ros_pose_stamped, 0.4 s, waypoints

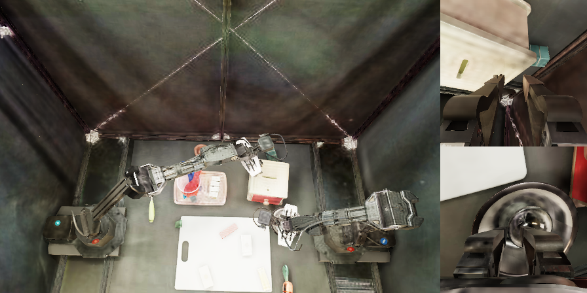R 34 -258 33, 16 -4 -99, 96 -23 17, 16. L 270 -148 138, 23 -54 -81, 92 40 0, 21. Camera -219 11 1253, 44 0 -90, 2 -100 2
right_pose: {position: {x: 0.0340, y: -0.2579, z: 0.0333}, orientation: {x: 0.782, y: 0.618, z: 0.050, w: 0.067}}
right_gripper: {position: 0.0164}
left_pose: {position: {x: 0.2696, y: -0.1480, z: 0.1382}, orientation: {x: 0.519, y: 0.796, z: -0.172, w: 0.259}}
left_gripper: {position: 0.0205}

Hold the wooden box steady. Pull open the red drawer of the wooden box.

right_pose: {position: {x: 0.0320, y: -0.2579, z: 0.0433}, orientation: {x: 0.782, y: 0.617, z: 0.051, w: 0.067}}
right_gripper: {position: 0.0174}
left_pose: {position: {x: 0.2694, y: -0.1474, z: 0.1383}, orientation: {x: 0.520, y: 0.796, z: -0.171, w: 0.259}}
left_gripper: {position: 0.0204}
